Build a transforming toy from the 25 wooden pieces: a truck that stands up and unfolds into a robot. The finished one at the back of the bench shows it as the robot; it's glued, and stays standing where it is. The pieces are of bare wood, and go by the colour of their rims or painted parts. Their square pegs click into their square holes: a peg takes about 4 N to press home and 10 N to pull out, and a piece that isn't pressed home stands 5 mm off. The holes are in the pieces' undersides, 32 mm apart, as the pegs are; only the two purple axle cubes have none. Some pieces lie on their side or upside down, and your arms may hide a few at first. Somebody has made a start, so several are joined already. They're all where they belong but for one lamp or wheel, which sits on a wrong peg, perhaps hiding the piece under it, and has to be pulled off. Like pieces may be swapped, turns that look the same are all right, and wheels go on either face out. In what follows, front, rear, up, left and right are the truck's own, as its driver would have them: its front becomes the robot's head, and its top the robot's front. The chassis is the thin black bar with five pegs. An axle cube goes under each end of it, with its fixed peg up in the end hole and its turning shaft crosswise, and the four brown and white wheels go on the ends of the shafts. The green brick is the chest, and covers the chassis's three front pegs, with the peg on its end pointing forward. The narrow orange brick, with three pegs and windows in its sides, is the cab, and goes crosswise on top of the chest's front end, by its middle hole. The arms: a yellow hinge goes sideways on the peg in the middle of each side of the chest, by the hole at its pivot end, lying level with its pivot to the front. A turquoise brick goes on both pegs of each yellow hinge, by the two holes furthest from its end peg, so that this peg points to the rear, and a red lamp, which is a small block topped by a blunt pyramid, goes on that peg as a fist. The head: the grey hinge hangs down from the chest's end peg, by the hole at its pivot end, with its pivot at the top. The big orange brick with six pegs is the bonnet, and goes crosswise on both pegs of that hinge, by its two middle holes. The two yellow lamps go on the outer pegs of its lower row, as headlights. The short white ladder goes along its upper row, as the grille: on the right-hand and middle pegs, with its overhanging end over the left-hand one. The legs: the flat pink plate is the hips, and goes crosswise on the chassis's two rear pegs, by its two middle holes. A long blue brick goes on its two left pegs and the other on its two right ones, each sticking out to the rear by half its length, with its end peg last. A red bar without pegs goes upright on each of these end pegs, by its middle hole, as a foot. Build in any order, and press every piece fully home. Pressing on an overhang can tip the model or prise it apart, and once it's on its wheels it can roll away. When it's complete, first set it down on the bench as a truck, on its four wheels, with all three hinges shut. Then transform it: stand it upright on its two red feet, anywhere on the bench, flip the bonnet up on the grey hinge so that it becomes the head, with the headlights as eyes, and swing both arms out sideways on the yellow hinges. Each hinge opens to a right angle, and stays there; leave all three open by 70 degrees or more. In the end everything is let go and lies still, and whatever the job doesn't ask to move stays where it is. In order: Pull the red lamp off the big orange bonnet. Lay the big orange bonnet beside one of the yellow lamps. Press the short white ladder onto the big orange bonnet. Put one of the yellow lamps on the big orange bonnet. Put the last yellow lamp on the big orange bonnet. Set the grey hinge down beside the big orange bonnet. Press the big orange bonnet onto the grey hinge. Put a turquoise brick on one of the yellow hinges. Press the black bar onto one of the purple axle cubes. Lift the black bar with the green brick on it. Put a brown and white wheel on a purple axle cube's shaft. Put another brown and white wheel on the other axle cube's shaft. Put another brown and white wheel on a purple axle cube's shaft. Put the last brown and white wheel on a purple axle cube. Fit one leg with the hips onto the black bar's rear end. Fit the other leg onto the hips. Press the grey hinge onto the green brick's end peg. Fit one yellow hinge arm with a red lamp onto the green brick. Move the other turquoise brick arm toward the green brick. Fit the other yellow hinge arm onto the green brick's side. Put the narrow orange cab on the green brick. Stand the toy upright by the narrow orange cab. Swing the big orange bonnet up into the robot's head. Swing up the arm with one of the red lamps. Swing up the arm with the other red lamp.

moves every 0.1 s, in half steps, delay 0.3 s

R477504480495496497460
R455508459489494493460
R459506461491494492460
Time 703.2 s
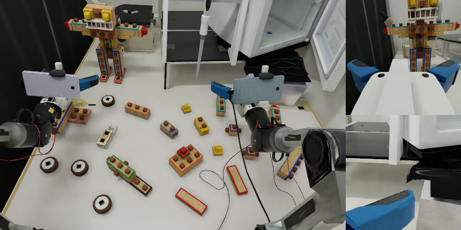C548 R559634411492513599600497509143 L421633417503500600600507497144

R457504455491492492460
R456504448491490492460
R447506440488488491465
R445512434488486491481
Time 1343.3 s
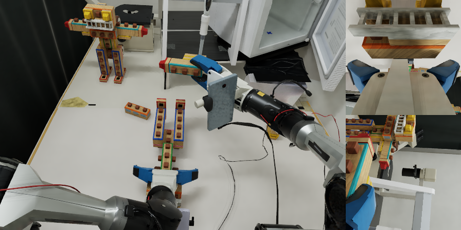C548 R519604393431509572490401503029 L503661339505576565400502507029

R533460542541522481490 L485476530485506497490
R528452532541524481490 L482480535486508496490
R528452526542526482490 L480484536488508497490
R530454515538528483490 L477486536489508499490
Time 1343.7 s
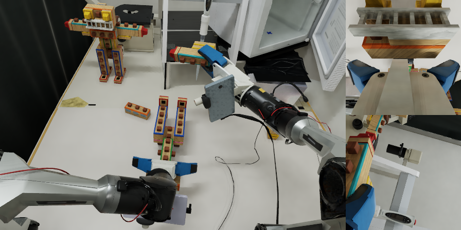C548 R525600401441501581476404483029 L502658342507581558401501511029

R533456507536530484490 L476488534490508500490
R537458499533532484490 L474488535492508499490
R541454491533534484490 L472488535492506499490
R546456484529538482490 L472488535492506499490
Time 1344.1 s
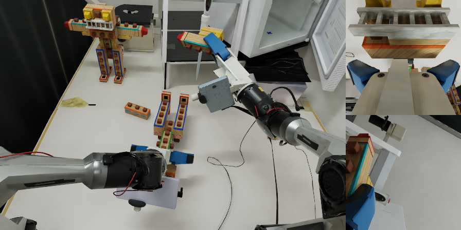C548 R529592405450488586465412468029 L500656348511584553401502517029

R551456480529540482490 L469488535492504499490
R557464478525542480490 L469488535491504502490
R561472477521544478490 L469488535491502502490
R563484476514544476490 L467486536490502503490
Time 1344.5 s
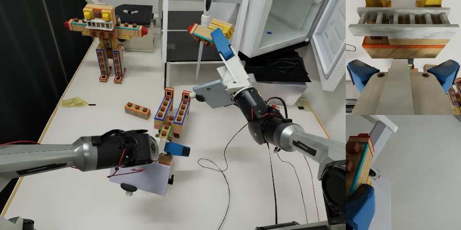C548 R534587404464478591450422462029 L498655354515586549403502525029

R563492473510544474490 L468486538490500503490
R563502473505544473490 L468486538490502503490
R563508473502544473490 L471484538492504503490
R559518474498542471490 L472484539491504505490
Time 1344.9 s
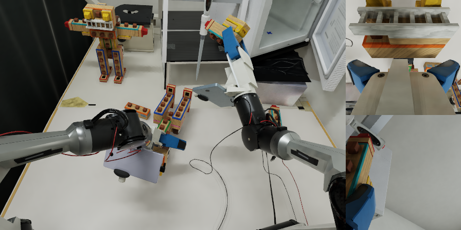C548 R544583401484471594431435469029 L496654361517588544405503532029

R554524475494540469490 L474484541491504505490
R541532478490536465490 L475482543491504505490
R531538478486532463490 L475482543491506505490
R516542482482526458490 L479484529492502503490
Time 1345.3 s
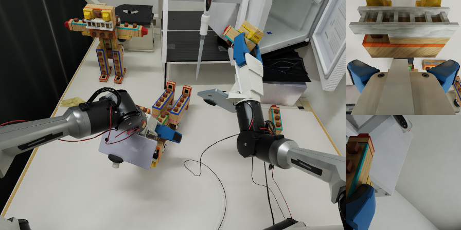C548 R554585396502473596417446487029 L493653367517590539407502537029

R506546485481522456490 L484488518
R491546489481516454490 L488490507
R481548492481510454490 L488490504499494498490
R469552496480506452490 L488490504499494498490
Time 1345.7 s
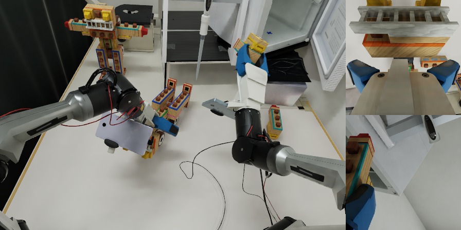C548 R558592393513480597407464505029 L491652372517592535409501542029

R459556499479502450490 L490492503499492498490
R453558501479498450490 L490492503499494498490
R450560501480496449490 L492492503
R449564500479494448490 L495492504
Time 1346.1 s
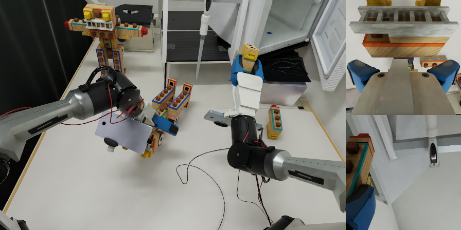C548 R555598392514486598402488513029 L491652372516593534409501542029

R445568498478494449490 L500494503
R445568495478492449490 L503494500
R447568494480492449490 L504494502
R448570492480490449490 L504494502
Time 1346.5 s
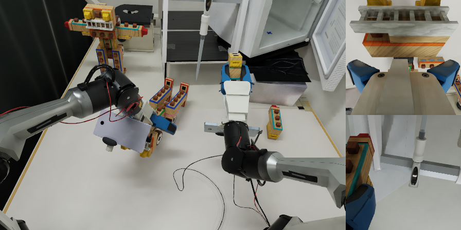C548 R548605391510492599402515511029 L489652373515593533408501539029

R449570490482488448490 L504494502
R452568487482488448490 L504494502
R450568486482488448490 L503496500
R451568483483486450490 L503496500
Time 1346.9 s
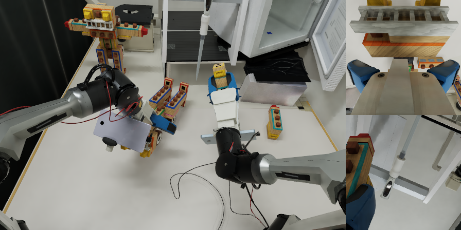C548 R540614390505500600409541504029 L489652373515593533408501539029

R452570481483486450490
R456570479485486448490
R457570478485484448490
R460568475486484450490
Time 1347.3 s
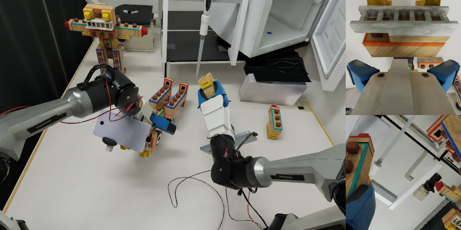C548 R533622387499507600423564495029 L489652372515593533408501539029

R460568475486484450490
R461568472489482450490
R462570471489482450490
R466566473489482453490
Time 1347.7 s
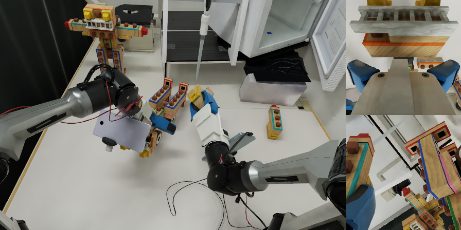C548 R527630384494514599443581485029 L489652372515593533408501539029

R470558475491484459490
R476552479492486463490
R485538484493492478490
R485532491495494484490
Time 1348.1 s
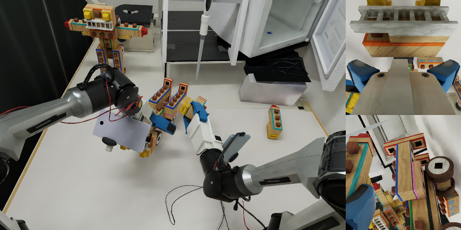C548 R521638380489521597467591477029 L489652372515593533408501539029

R483526495496496488490
R479524499496494488490
R476518499495494491490
R474516500497496492490
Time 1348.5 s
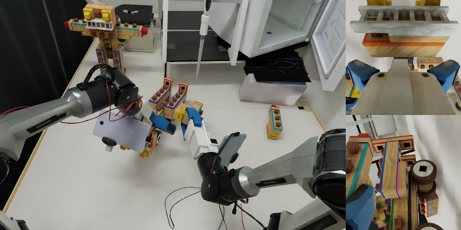C548 R518642377488525596480594473029 L489652372515593533408501539029

R474518500497496492490
R477518500497496492490
R483514501498496494490
R487512500
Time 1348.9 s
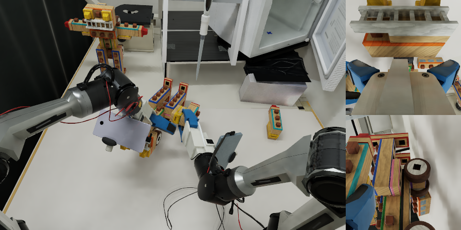C548 R516644377487526596485595472029 L489652372515593533408501539029

R492510499
R492510499
R492510499
R492508499
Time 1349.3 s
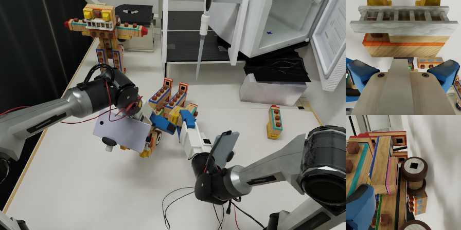C548 R514645377487527595488595472029 L489652372515593533408501539029

R493504501
R494500499
hold
hold
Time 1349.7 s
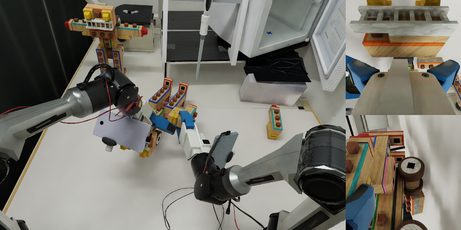C548 R514646377487528595488595471029 L489652372515593533408501539029

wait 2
R494508499
R490518497503500500490
R488524497506500498490
R490518500508502497490
R497506502509502498490
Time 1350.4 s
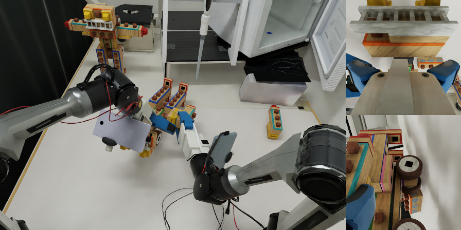C548 R513647377486529595489595470029 L489652372515593533408501539029

R500502503507502499490
R498500501507502499490
R498502501507502499490
R500500503507502499490
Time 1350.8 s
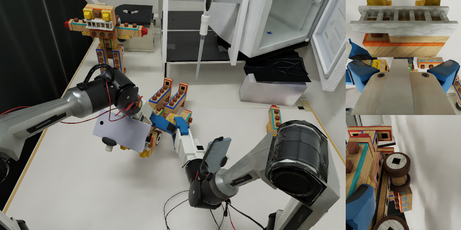C548 R510652376486528595491595471029 L489652372515593533408501539029

R499494508507502499490
R497490512
R497490515
R501490512
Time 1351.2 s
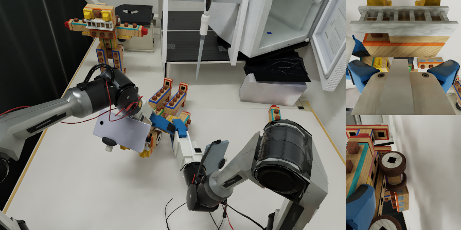C548 R509654376486527595491596472029 L489652372515593533408501539029

R507490509
R511490507
R511490507
R511490507
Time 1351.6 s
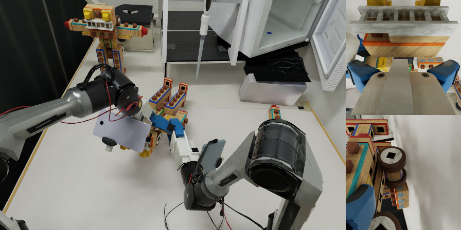C548 R507654377485526595491596472029 L489652372515593533408501539029

R511490507
R509490505
R508494504
R504498502
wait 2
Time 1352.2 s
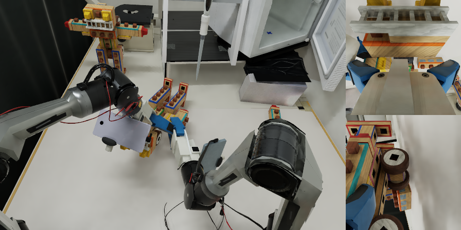C548 R508653378486525596491596474029 L489652372515593533408501539029

hold
hold
R504500502
R507502502497502500490
R506502501
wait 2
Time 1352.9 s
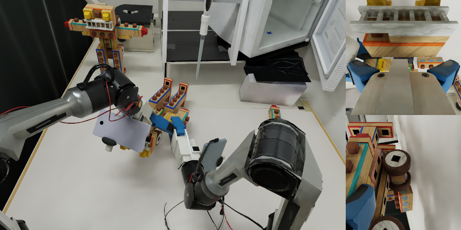C548 R508653378486524596491596475029 L489652372515593533408501539029

hold
hold
hold
hold
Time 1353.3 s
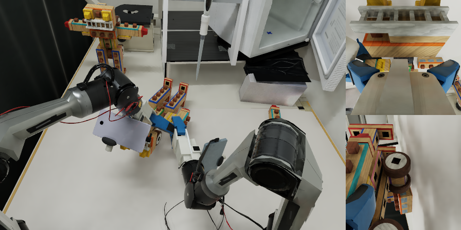C548 R509653378487524596492596475029 L489652372515593533408501539029

hold
hold
hold
hold
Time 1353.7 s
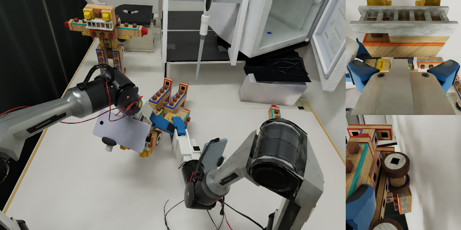C548 R509653378487525596491596474029 L489652372515593533408501539029

R492498503
R489498506
R485498507
R487500506
R492502503
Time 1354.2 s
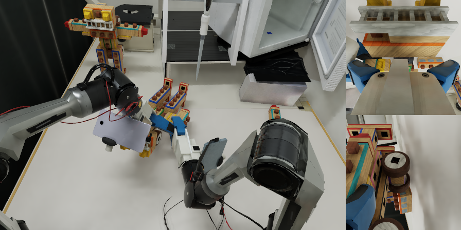C548 R508653378487525596491596474029 L489652372515593533408501539029

R494504502
R496504501
R496504501
R496504501
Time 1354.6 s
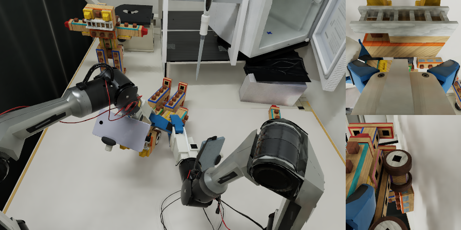C548 R507652379487525596490596474029 L488651373515593533408501538029

R496504501
R496504501
R496504501
R496504501
R496502498
R496500498
R496500498
hold
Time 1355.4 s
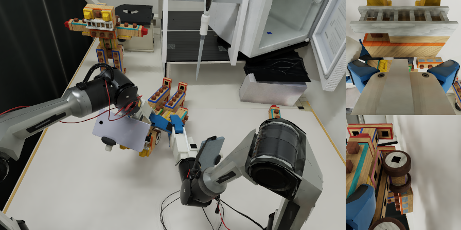C548 R507653379488525596491596473029 L488651373515593533408501538029

R505500496
R509500495
R515500493
R517500492
R515496493
R513494497
R512492499
R512494499
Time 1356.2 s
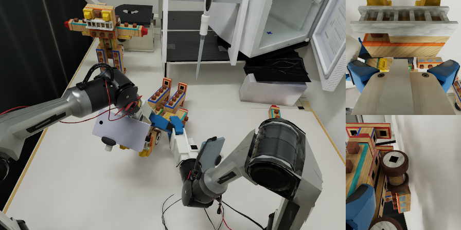C548 R507654379487526596492596473029 L488651373515593533408501538029

R512494499
R510494497
R507494499
R506496501
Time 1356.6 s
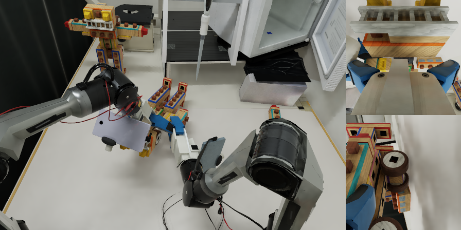C548 R508654378486526596492596473029 L488651373515593533408501538029

R504498502
hold
hold
hold
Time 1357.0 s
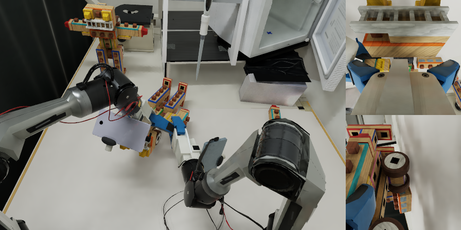C548 R508653378487526596491596473029 L488651373515593533408501538029

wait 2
R490500503
R479500506501498502490
R479500506
R487504506
R486504501
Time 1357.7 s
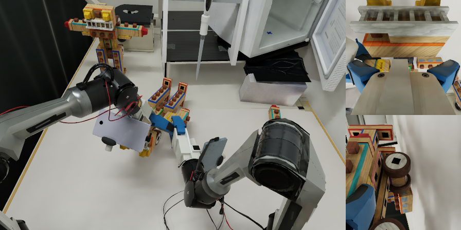C548 R508653378487525596491596474029 L488651373515593533408501538029

R486504498
R486504496
R486504496
R488504494
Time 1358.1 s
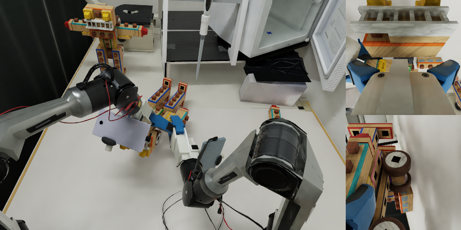C548 R508653379487525596491596474029 L488651373515593533408501538029

R491506495
R493504501
R494504505
R495502507
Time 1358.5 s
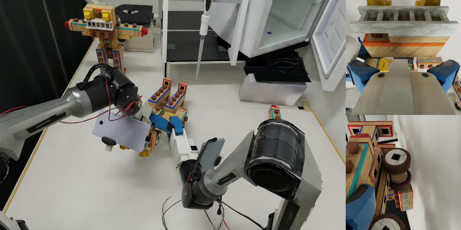C548 R507653378486524596490596474029 L488651373515593533408501538029

R493502508
R495502509
R494500512
R493500511
R491500512
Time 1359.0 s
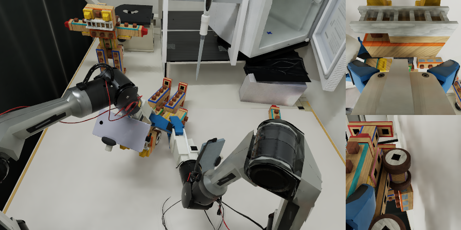C548 R507653378486524596490596474029 L488651373515593533408501538029

R490500510
R490500510
R491502505
R491502502
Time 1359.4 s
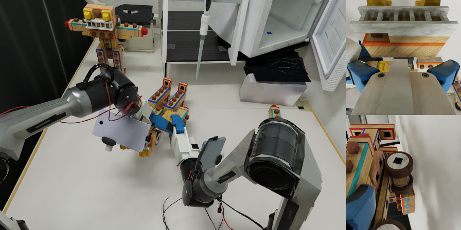C548 R508652380487524596490596475029 L488651373515593533408501538029

R490502500
R489504499
R489504496
R489506496
R490506497
R490504497
R492504499
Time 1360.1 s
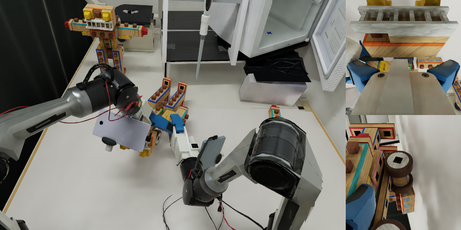C548 R508652380486524596491596475029 L488651373515593533408501538029

R492504499
R492504499
R493504501
R493504501
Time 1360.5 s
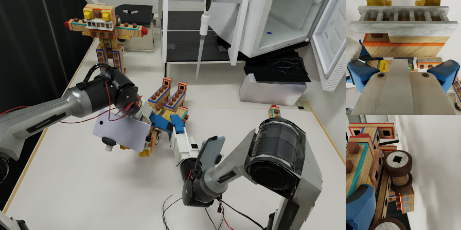C548 R507653379486524596491596475029 L488651373515593533408501538029

R493504501
R493502501
R494502499
R493502498
R494502499
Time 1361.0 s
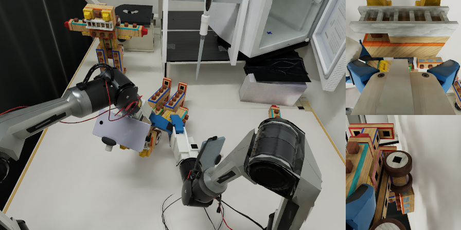C548 R507653380487524596490596475029 L488651373515593533408501538029

R494502499
R494502499
R494502499
R494502499
R496502498
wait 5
R503500498
R508500494
R514500492
R514500492
R516498495
R516496498
R516494498
R516494498
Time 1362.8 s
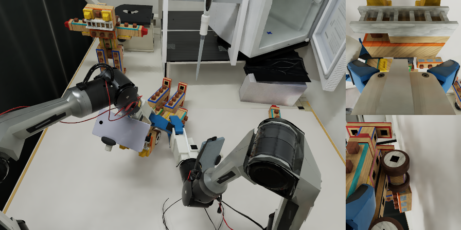C548 R507654379486525596491596474029 L488651373515593533408501539029

R517494499
R517494499
R516496500
R512496503
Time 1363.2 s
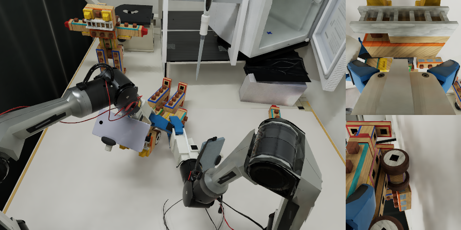C548 R507654379485525596491596473029 L488651373515593533408501539029

R510496503
R508496504
R507498502
R507498502
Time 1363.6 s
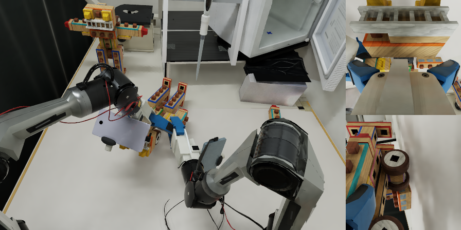C548 R507653378485525596491596473029 L488651373515593533408501539029

R504498502
R504498502
hold
hold
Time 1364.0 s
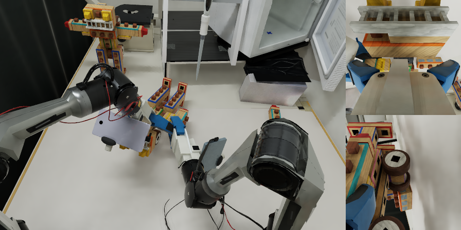C548 R508653378485525596491596474029 L488651373515593533408501539029

hold
R500502500
R498504501
hold
R500504500
R500504500
R497506500
R497506500
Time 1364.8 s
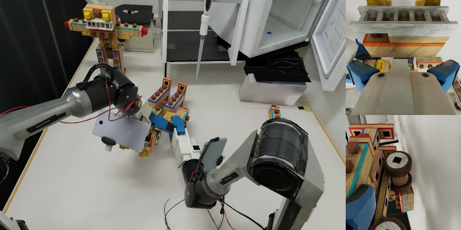C548 R508653378486524596490596474029 L488651373515593533408501539029

R500504500
hold
hold
hold
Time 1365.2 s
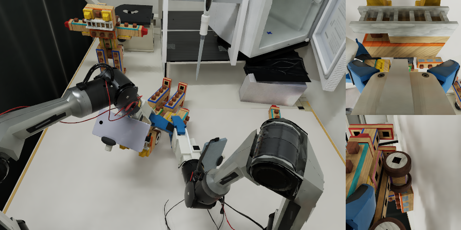C548 R508653378486524596490596474029 L488651373515593533408501539029

R498502501
R498504501
hold
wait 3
R488498504
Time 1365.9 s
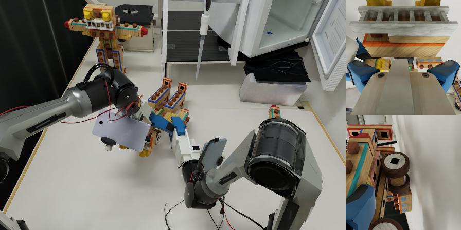C548 R508654378486525596491596474029 L488651373515593533408501539029

R479498509
R481496508
R485496504
R491498505
R492498506
R493496508
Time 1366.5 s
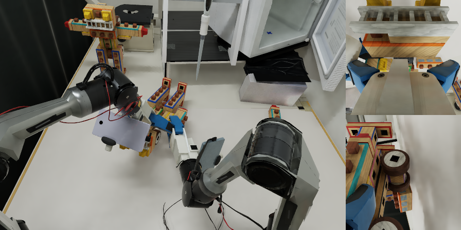C548 R507654379486524596491596474029 L488651373515593533408501538029

R493496508
R493498508
R496498508
R495500504
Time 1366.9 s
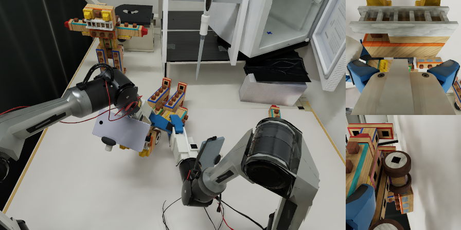C548 R507653380486524596490596475029 L488651373515593533408501538029

R494500499
R495502497
R493502495
R492502493
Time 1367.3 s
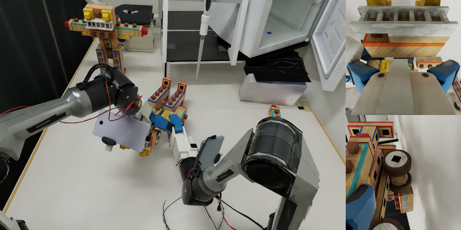C548 R507653380486524596491596475029 L488651373515593533408501538029

R494504492
R493504491
R491506489
R490506487
R487506487
R488506491
